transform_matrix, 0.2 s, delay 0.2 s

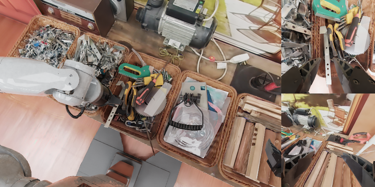R 359 -414 242, 76 29 -58, 36 -93 1, 79. L 295 132 104, 15 -19 -97, 6 -98 20, 34. Camera 185 -38 779, 26 12 -96, 41 -91 0
right matrix: 0.533 0.363 0.764 0.359 0.219 -0.932 0.289 -0.414 0.817 0.013 -0.576 0.242; gripper: 0.079
left matrix: 0.987 0.060 0.146 0.295 0.087 -0.978 -0.188 0.132 0.132 0.199 -0.971 0.104; gripper: 0.034

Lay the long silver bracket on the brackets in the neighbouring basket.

left matrix: 0.988 0.063 0.140 0.297 0.088 -0.979 -0.186 0.125 0.125 0.196 -0.972 0.069
